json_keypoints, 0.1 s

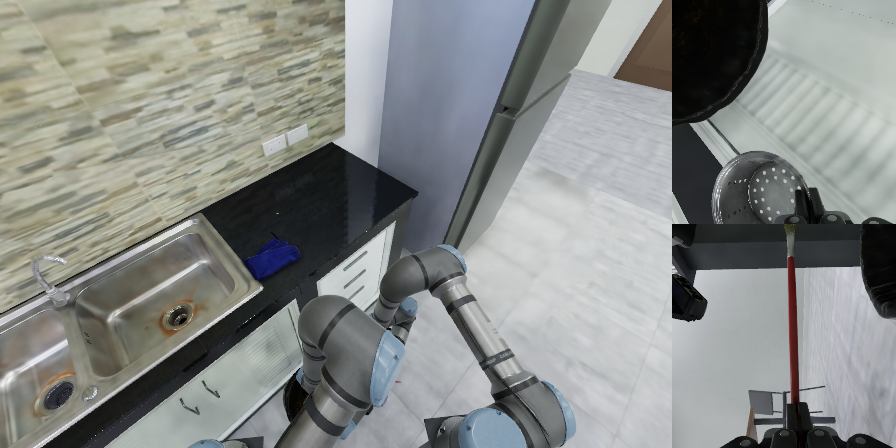R 264 -163 -385, -84 54 1, -1 -1 -100, 5. L 304 90 -290, 48 64 -60, -19 74 64, 6. Camera -53 5 872, 68 -3 -73, -8 -100 -3
{"right": {"points": [364.9, -227.9, -385.3, 264.4, -162.4, -372.1, 264.1, -162.6, -396.9]}, "left": {"points": [246.1, 12.9, -217.9, 301.1, 99.7, -281.3, 306.1, 80.4, -298.0]}}

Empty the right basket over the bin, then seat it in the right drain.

{"right": {"points": [364.8, -227.8, -385.4, 264.3, -162.3, -374.4, 264.0, -162.5, -394.9]}, "left": {"points": [286.6, 16.1, -112.2, 342.9, 98.2, -180.0, 348.1, 82.6, -191.6]}}
